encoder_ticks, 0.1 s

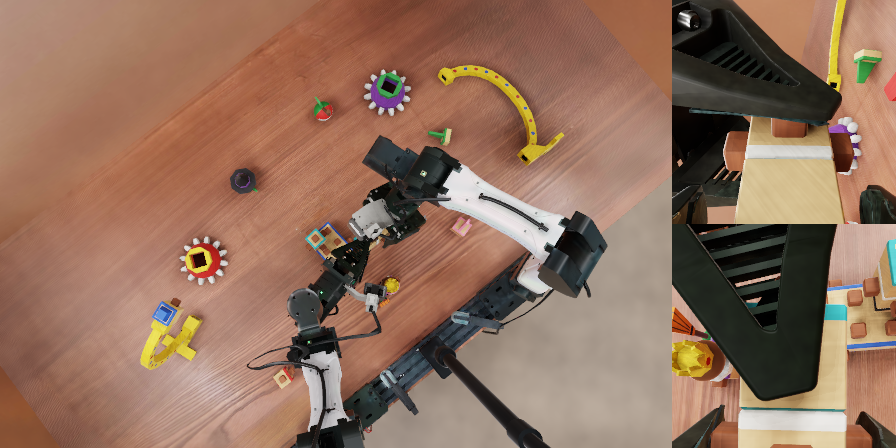R joints 19 97 80 -69 -35 -66, 272 -50 185, -14 56 -82, 98 -1 -18, 53. L joints -24 88 27 48 52 93, 269 -16 192, 23 -96 -13, -16 10 -98, 55. Camera 253 65 1273, 7 -6 -100, -61 -79 0
2264,3150,2959,1265,1648,1301,53,1772,3050,2352,2591,2640,3101,55

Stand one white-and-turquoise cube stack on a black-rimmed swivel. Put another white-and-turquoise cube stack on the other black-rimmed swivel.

2264,3150,2959,1265,1648,1301,12,1773,3058,2357,2591,2630,3099,55
